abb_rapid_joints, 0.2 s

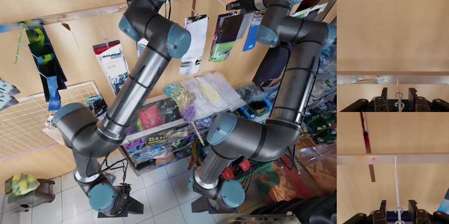R joints 66 -78 52 -112 -54 153, 724 -316 708, 80 28 -53, 33 -94 0, 39. L joints 44 -72 33 -86 -40 132, 674 96 744, 80 28 -53, 33 -95 0, 38. Camera -97 7 1092, 54 -2 -84, -3 -100 1
T_ROB_R: MoveAbsJ [65.5,-78.5,51.7,-112.3,-53.9,153.3], vmax, fine, tool0;
T_ROB_R: g_MoveTo 38.8;
T_ROB_L: MoveAbsJ [44.4,-71.7,33.4,-85.8,-39.8,131.5], vmax, fine, tool0;
T_ROB_L: g_MoveTo 37.8;

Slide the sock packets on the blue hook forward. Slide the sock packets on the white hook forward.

T_ROB_R: MoveAbsJ [66.5,-77.0,52.4,-114.9,-54.7,154.1], vmax, fine, tool0;
T_ROB_R: g_MoveTo 38.4;
T_ROB_L: MoveAbsJ [46.1,-71.1,35.6,-90.0,-40.8,133.6], vmax, fine, tool0;
